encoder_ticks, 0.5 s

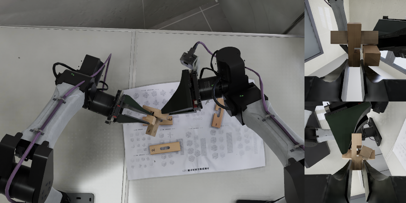R joints 25 106 63 5 -71 60, 271 9 179, -17 96 -20, -6 -21 -98, 19. L joints -16 106 66 -60 78 -80, 244 63 193, -29 -94 -20, 96 -30 0, 19. Camera 146 42 1028, 17 1 -99, 4 -100 0
2337,3250,2769,2102,1244,2725,19,1871,3252,2803,1364,2940,1134,19

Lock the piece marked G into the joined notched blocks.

2338,3261,2765,2104,1252,2727,0,1868,3254,2809,1351,2936,1147,0
